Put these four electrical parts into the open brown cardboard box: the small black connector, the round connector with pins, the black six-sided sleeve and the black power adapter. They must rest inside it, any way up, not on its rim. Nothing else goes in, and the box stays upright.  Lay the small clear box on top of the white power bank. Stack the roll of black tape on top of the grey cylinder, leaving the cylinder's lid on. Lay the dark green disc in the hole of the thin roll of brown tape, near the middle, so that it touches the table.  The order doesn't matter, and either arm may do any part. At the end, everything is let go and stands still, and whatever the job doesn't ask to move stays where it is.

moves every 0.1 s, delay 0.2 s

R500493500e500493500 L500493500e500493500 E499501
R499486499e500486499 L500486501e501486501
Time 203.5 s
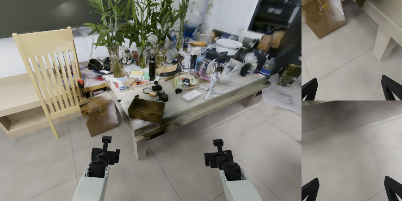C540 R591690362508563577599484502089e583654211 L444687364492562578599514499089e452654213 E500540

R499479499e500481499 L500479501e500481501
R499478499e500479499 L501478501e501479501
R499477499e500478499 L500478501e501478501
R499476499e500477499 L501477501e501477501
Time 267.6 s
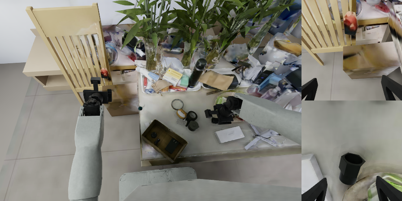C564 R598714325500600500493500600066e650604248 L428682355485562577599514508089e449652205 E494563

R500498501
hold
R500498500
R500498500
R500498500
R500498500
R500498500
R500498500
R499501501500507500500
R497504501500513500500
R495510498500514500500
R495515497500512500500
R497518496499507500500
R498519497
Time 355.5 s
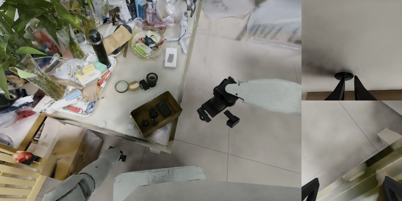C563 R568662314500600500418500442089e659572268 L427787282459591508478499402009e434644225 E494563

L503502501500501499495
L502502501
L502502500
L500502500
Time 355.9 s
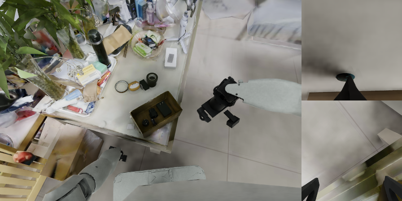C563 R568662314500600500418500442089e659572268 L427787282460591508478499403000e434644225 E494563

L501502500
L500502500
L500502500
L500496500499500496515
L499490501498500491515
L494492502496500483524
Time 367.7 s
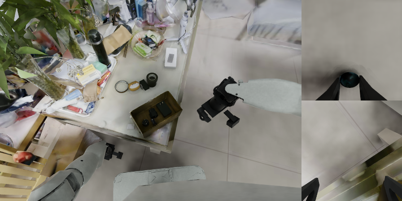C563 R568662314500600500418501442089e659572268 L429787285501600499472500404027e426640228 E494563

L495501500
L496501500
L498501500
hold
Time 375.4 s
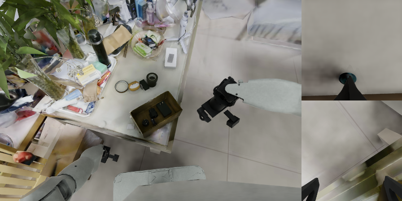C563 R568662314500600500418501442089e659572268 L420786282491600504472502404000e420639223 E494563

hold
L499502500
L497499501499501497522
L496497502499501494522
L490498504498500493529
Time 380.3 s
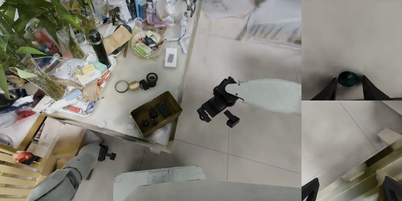C563 R568662314500600500418501442089e659572268 L417789284500600500473500404036e426640230 E494563

L503503501502500499495
L500500500500500500495 B500500500
L500500500500500500495
L499500499500500500495
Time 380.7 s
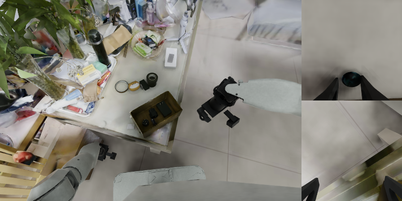C563 R568662314500600500418501442089e659572268 L418789285500600501472501404029e426640230 E494563

L498501499501500500495
L495502499500499501495
L495502499500499501495e503501502
L497501500500499501495
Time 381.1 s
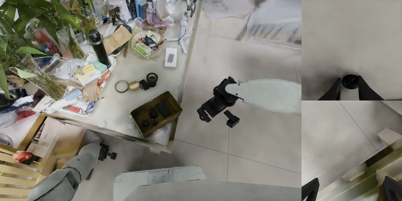C563 R568662314500600500418501442089e659572268 L419788285501600501472501404021e426640230 E494563

L498501500500499500495
L498502499500500500495
L499502499500500500495
L501501500500500500495
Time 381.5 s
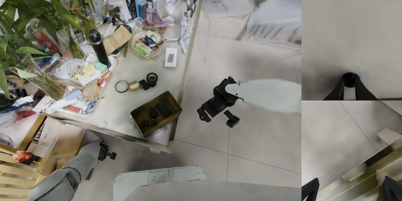C563 R568662314500600500418501442089e659572268 L418788285501600501472501404013e426640230 E494563

L500501500500500500495
L498502500500500500495e503500503
L498502501e503500503
hold
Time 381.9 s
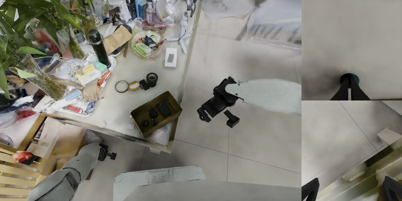C563 R568662314500600500418501442089e659572268 L418788284501600501472501404000e426640229 E494563

hold
hold
L500500500500500500514
L500499500499500501514
L499499501500500501530
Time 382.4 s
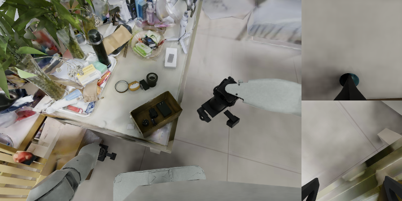C563 R568662314500600500418501442089e659572268 L418788284501600501472501404008e425640229 E494563

L498499502500499501522
L498500501500499500511
L498502500
L499504500
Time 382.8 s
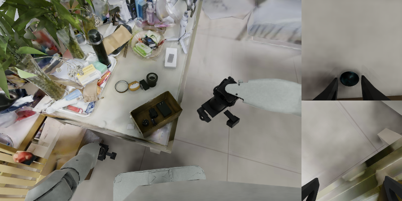C563 R568662314500600500418501442089e659572268 L418787285500600500472500404033e425640229 E494563

L501504501
L502504501
L503504501
L504503501
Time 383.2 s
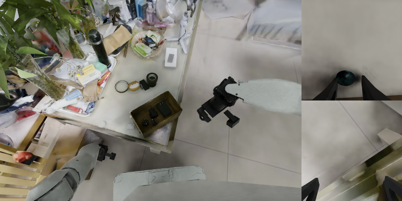C563 R568662314500600500418501442089e659572268 L416788283499600500473500404033e425640229 E494563

L505503501
L504502501
L504502501
L505502501
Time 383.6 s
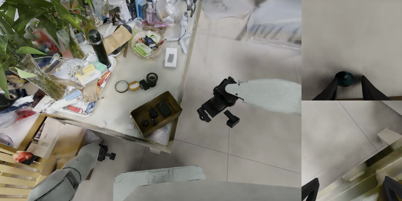C563 R568662314500600500418501442089e659572268 L416789284499600500473500404033e426640230 E494563

L504502501
L504502501
L504502502
L504502502
L504502501
L504502501
L504502501
L504502501
L504500501
L504498501501501499500
L504497503
L500498503
L499501502
L500502503
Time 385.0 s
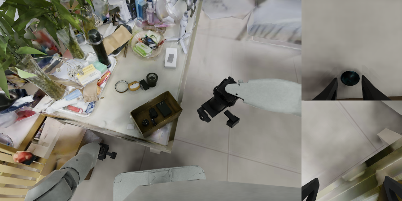C563 R568662314500600500418501442089e659572268 L418787286501600501472501404033e424639229 E494563

L501504503
L503506501
L504504502
L505502504
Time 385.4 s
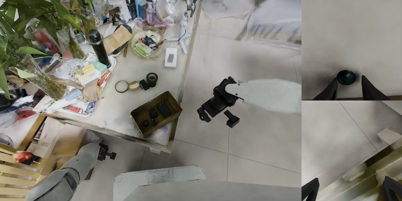C563 R568662314500600500418501442089e659572268 L417788284500600500473500404033e425640229 E494563

L504501503
L503502502
L503502501
L503502501
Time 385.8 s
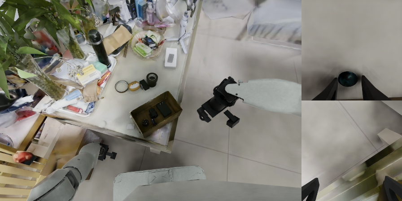C563 R568662314500600500418501442089e659572268 L418788285500600501473501404034e426640230 E494563

L502501501
L502501501
hold
L499502499
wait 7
L500502501
L500502502
L500502502
L500503501
L499503499
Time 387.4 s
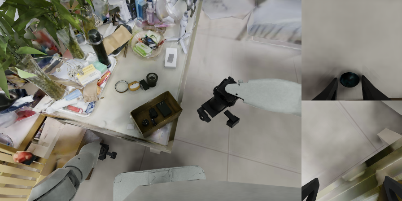C563 R568662314500600500418501442089e659572268 L418788286500600501472501404033e427640231 E494563

L500503499
L500503499
L500503500
L500502500
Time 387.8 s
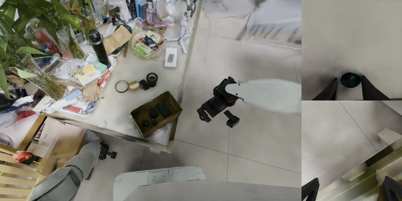C563 R568662314500600500418501442089e659572268 L418789286500600501472501404033e428640231 E494563

L500502501
L499502500
L500502500
hold
L500502500
L500502500
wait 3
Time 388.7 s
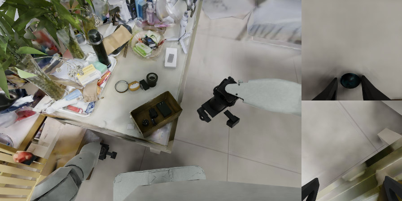C563 R568662314500600500418501442089e659572268 L418789286500600500472500404033e428640232 E494563

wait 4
L500502500
L500502500
L500502500
L500502500
L500502500
L500502500
L500502500
L500502500
L500502500
L500502500
L500502500
L500502500
L500502500
L500502500
L500502500
L500502500
L500502500
L500502500
L500502500500500500495
L500502500500500500495
L501502500500500500495
L498501500500500500495e503502502
L497500499500500501495
L498500499499499500495
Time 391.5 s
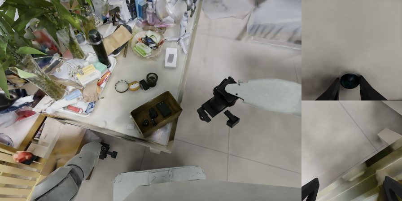C563 R568662314500600500418501442089e659572268 L418789287500600501471501404026e428640232 E494563

L499502496499499500495e502502503
L498502498500499501495
L497502498500499501495e502501504
L497502497499499500495e502501504
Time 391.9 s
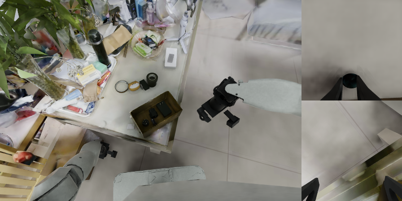C563 R568662314500600500418501442089e659572268 L419788287501600501471501404017e428640232 E494563

L496501500500499501495e503501504
L497501501500500500495
L497501499500500501495e503502504
L499502499500500500495
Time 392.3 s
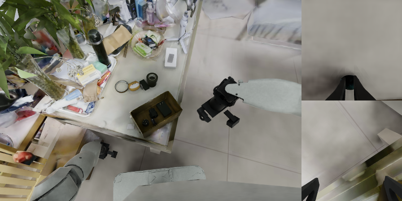C563 R568662314500600500418501442089e659572268 L419788287501600501472501404007e428640232 E494563

L498502498500500500496e503502504
Le503501505
L501501501e503501506
Le504502505
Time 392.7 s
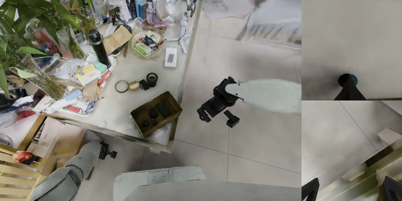C563 R568662314500600500418501442089e659572268 L418788287501600501472501404000e428640231 E494563

L499502501500500500509e504502505
L501502501e504502506
L503502500
L501502500e504502504
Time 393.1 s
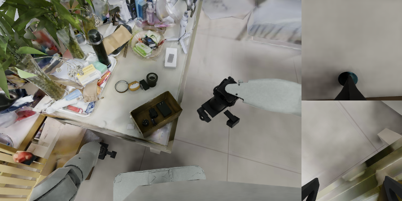C563 R568662314500600500418501442089e659572268 L418788286500600501472501404000e428640231 E494563

L501502500e504502505
L501501501e504502505
Le504502505
L500502500e504502505
L500502499e504502505
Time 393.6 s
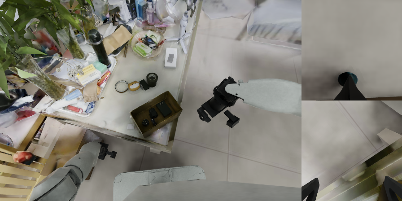C563 R568662314500600500418501442089e659572268 L418788287500600501472501404000e428640231 E494563

L502502500e504502505
L501502500e504502505
Le504502505
L501502500e504502504
L501502500e504502505
Le503502505
Le503502504
Le503502504
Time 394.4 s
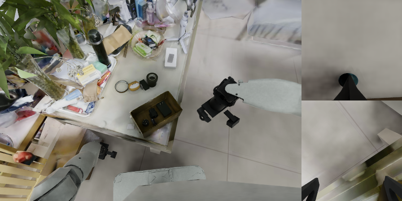C563 R568662314500600500418501442089e659572268 L418788287500600501472501404000e427640231 E494563

Le503502504
Le503501504
L500498500499500500490
L500495500
L498495503500500501525
L493498502500499502525
L494500502500499501529
L495502501501499501513
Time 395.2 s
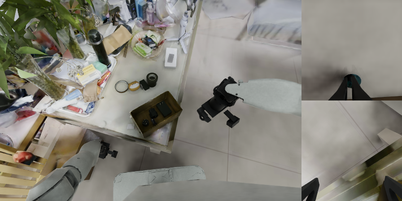C563 R568662314500600500418501442089e659572268 L420786288501600500471500404022e426640230 E494563

L496503501501499501506
L497505500
L498505500
L502504501
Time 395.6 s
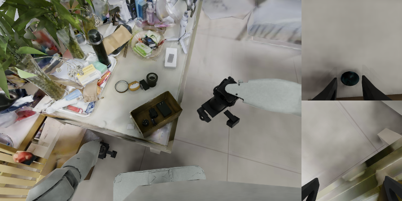C563 R568662314500600500418501442089e659572268 L418787286500600500472500404035e426640231 E494563

L503503503
L501503503
L500502502
L501502501
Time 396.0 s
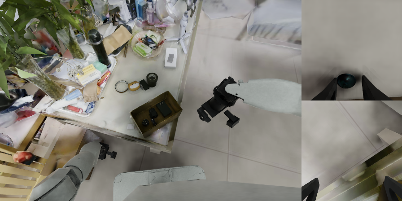C563 R568662314500600500418501442089e659572268 L418788286500600500473500404035e428640231 E494563

L502502501
L501502500
L501501501
hold
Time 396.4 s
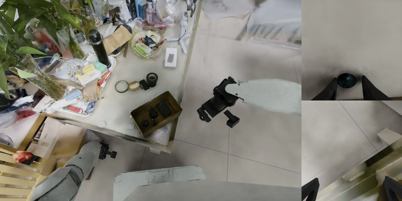C563 R568662314500600500418501442089e659572268 L418788286500600500472500404035e428640232 E494563

hold
L499502499
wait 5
L499501502
L499501505
L499501505
L500502503
L501503502
L501503500
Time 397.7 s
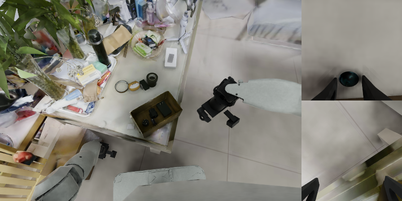C563 R568662314500600500418501442089e659572268 L418788288500600500472500404035e429640233 E494563

L501503500
L501503500
L501503500
L501503500
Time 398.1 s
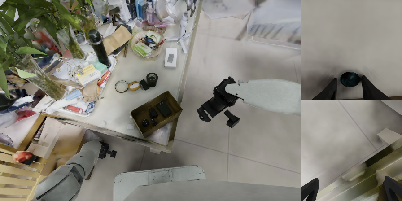C563 R568662314500600500418501442089e659572268 L418789288500600500472500404035e430640234 E494563

L501502500
L501502500
L500502499
L499502499
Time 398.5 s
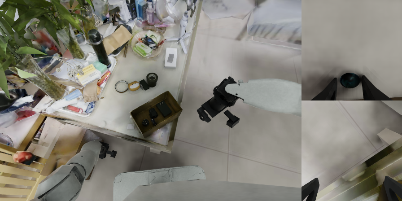C563 R568662314500600500418501442089e659572268 L418789288500600500472500404034e431640234 E494563

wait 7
L500502501500499500495
L500502500500499500495
L501501500500500500495
L500501500500500500495
L498501501500499501495
L497502500500499501495
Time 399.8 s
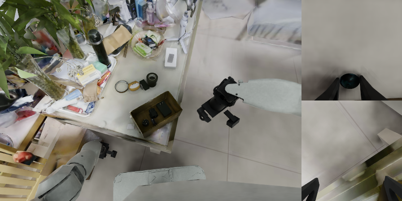C563 R568662314500600500418501442089e659572268 L419789288500600500472500404027e431640234 E494563

L499502500500500500495
L498502499500500500495
L498502499500500501509
L499502499
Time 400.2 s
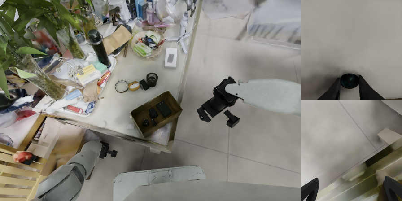C563 R568662314500600500418501442089e659572268 L418789288500600500472500404025e431640234 E494563

hold
hold
hold
hold
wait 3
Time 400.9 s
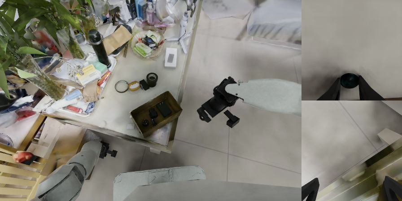C563 R568662314500600500418501442089e659572268 L418789288500600500472500404025e431640234 E494563

hold
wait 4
L500501500499500500514
L499501500499500500508
hold
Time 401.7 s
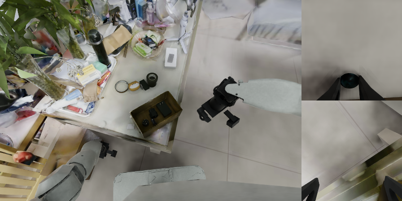C563 R568662314500600500418501442089e659572268 L418789288499600500472500404033e431640234 E494563

L502502500
L502502500
L501502500
L501502499
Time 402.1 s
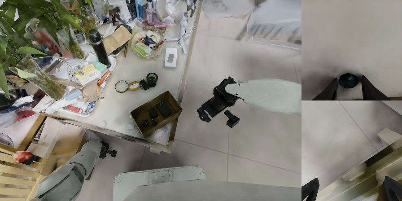C563 R568662314500600500418501442089e659572268 L418789288499600500472499404033e431640234 E494563

L502502500
L502502501
L502502500
L502502500
hold
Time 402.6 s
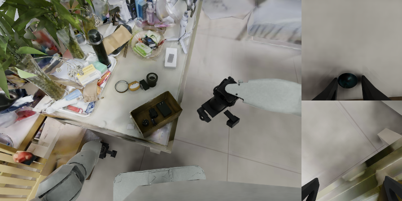C563 R568662314500600500418501442089e659572268 L418789288499600499473499404033e431640234 E494563

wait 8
L501501500501500499495
L501501500501500499495
L498501500
L495501500
L496501500
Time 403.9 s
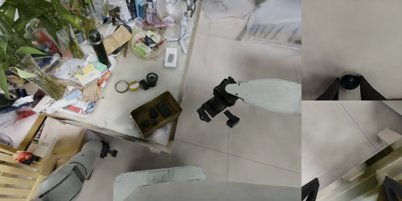C563 R568662314500600500418501442089e659572268 L419789289500600500472500404028e431640234 E494563

L497501500
L497501500
L499502500
hold
L502502501
